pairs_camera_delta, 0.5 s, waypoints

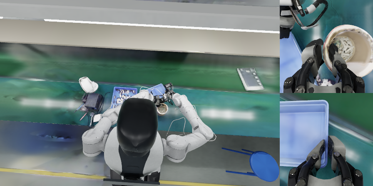R 271 -22 1285, -35 -36 86, 91 -37 21, 6. L 211 101 1154, 73 29 62, -5 92 -38, 11. Camera 1234, 1 -37 -93

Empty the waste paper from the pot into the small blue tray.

R: rotation rx=+0.0 ry=+0.0 rz=+0.1 grip=-6 | L: position x=-18 y=-89 z=-12 rotation rx=+5.9 ry=-0.5 rz=+0.2 grip=-11
